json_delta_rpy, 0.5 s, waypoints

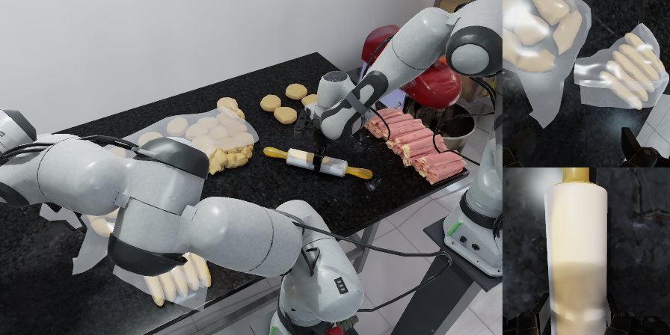R 450 -79 35, 2 1 -100, 66 -75 0, 59. L 463 701 229, -20 -30 -93, -78 -54 33, 88. Camera -327 629 1057, 61 -34 -72, -49 -87 0

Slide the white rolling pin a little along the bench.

{"right": {"position": {"x": 2.8, "y": -19.7, "z": 16.1}, "rotation": {"roll": -0.1, "pitch": 0.0, "yaw": 0.0}, "grip": 0.21}, "left": {"position": {"x": 0.1, "y": 0.1, "z": -0.2}}}
